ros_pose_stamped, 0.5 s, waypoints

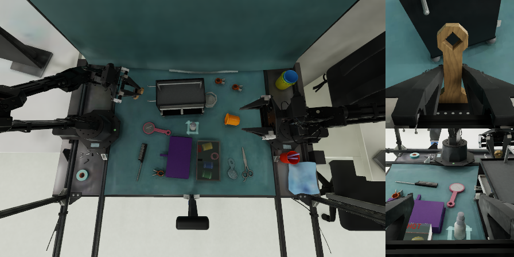R -8 -182 271, -3 99 -11, 100 3 2, 67. L 162 253 127, -9 -83 -55, -97 20 -15, 17. Camera -154 5 783, 21 -1 -98, 1 -100 1
right_pose: {position: {x: -0.0083, y: -0.1818, z: 0.2714}, orientation: {x: -0.515, y: -0.537, z: -0.470, w: 0.475}}
right_gripper: {position: 0.0666}
left_pose: {position: {x: 0.1618, y: 0.2525, z: 0.1270}, orientation: {x: 0.529, y: -0.704, z: 0.346, w: 0.322}}
left_gripper: {position: 0.0174}

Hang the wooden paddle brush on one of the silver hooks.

right_pose: {position: {x: -0.0083, y: -0.1818, z: 0.2716}, orientation: {x: -0.515, y: -0.537, z: -0.470, w: 0.475}}
left_pose: {position: {x: 0.1695, y: 0.2467, z: 0.1461}, orientation: {x: 0.608, y: -0.563, z: 0.410, w: 0.382}}
left_gripper: {position: 0.0000}
